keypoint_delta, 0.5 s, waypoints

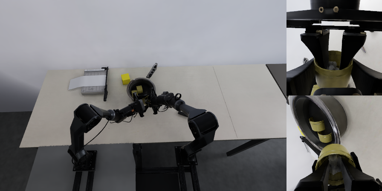R 25 886 514, -56 69 46, 14 63 -77, 21. L 25 885 514, 76 26 60, 29 69 -66, 61. Camera 1031, 0 85 53, 100 0 0

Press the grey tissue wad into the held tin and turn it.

R500502504519521490489479519 L500498502491469527514523473
